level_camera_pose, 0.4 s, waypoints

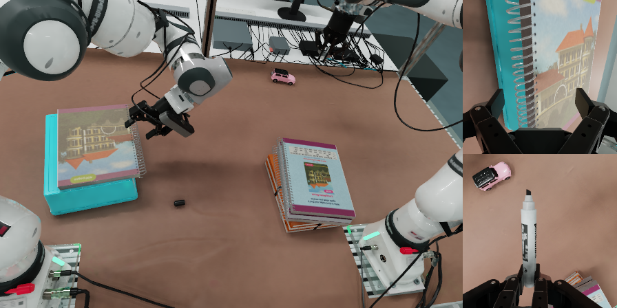R 452 563 937, -5 100 -8, 85 0 -53, 16. L -171 720 604, -71 66 -23, -63 -75 -20, 86. Camera 865, 15 78 61, 98 -18 0
R613641484495600492585500447016 L457680401429566477437425480086

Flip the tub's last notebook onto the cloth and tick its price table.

R612641484495600492585500447000 L444690396429566477437425480086
